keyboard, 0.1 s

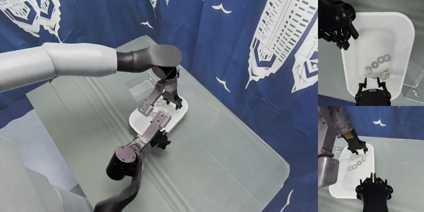R 20 693 304, 49 61 62, 74 7 -66, 3. L 60 724 457, 13 99 2, -78 9 62, 41. Camera 754, 0 85 53, 100 0 0

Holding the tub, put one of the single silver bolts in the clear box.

R> x3 L> a1 f2 w2 i2 e1 j1 x1
